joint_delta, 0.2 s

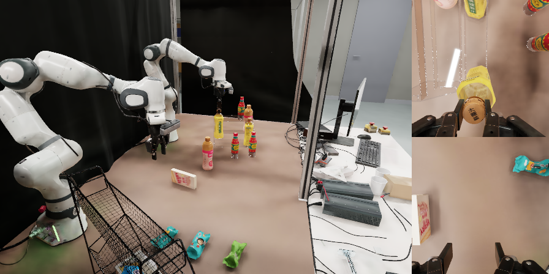R joints -5 -31 44 -140 22 115 38, 304 -237 271, 0 -1 -100, -25 -97 1, 60. L joints 1 -26 -4 -144 -2 120 -17, 406 511 274, 1 -1 -100, 28 -96 1, 30. Camera 810 -1182 805, -26 88 -39, 96 28 0

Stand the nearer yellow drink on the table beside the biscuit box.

R500500500500500500500501 L458463440519470443418470
